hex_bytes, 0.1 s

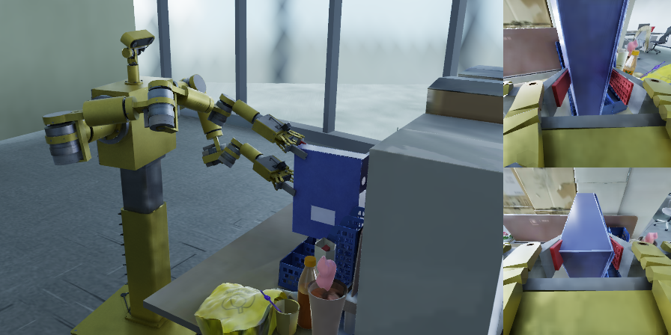R 185 539 1624, 77 41 -48, -53 0 -85, 49. L 166 679 1637, 63 25 -74, -76 0 -65, 56. Base. Camera 941, 0 34 94, 100 0 0

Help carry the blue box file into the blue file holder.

80080080080080080093E80080080080080080066F8427F4800
